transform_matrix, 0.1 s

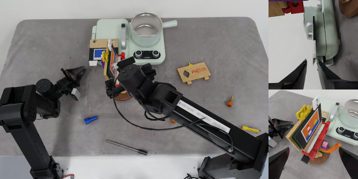R 319 17 273, 69 36 -63, 44 -90 -2, 90. L 449 217 98, 74 -68 -1, -4 -3 -100, 16. Camera -12 -12 873, 42 -1 -91, -1 -100 0
right matrix: 0.569 0.439 0.695 0.319 0.259 -0.898 0.356 0.017 0.780 -0.022 -0.625 0.273; gripper: 0.090
left matrix: -0.676 -0.039 0.736 0.449 -0.736 -0.027 -0.677 0.217 0.046 -0.999 -0.010 0.098; gripper: 0.016

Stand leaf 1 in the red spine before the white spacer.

right matrix: 0.570 0.439 0.695 0.318 0.258 -0.898 0.356 0.017 0.780 -0.024 -0.625 0.273; gripper: 0.091
left matrix: -0.684 -0.003 0.730 0.442 -0.730 0.002 -0.684 0.211 0.000 -1.000 -0.004 0.090
